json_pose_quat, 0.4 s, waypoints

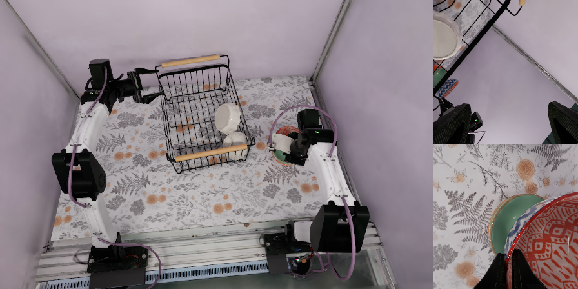R 282 -319 157, 33 8 -94, 89 -35 28, 5. L 526 124 300, 36 -90 -24, 67 7 74, 70. Camera -128 -38 1000, 48 -3 -87, -9 -100 -2
{"right": {"position": [0.282, -0.319, 0.157], "rotation": [0.064, 0.805, 0.568, 0.158], "gripper": 0.005}, "left": {"position": [0.526, 0.124, 0.300], "rotation": [0.608, 0.676, 0.405, -0.099], "gripper": 0.070}}

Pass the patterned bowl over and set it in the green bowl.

{"right": {"position": [0.281, -0.328, 0.157], "rotation": [0.087, 0.790, 0.588, 0.147], "gripper": 0.001}, "left": {"position": [0.524, 0.127, 0.296], "rotation": [0.601, 0.673, 0.416, -0.112]}}
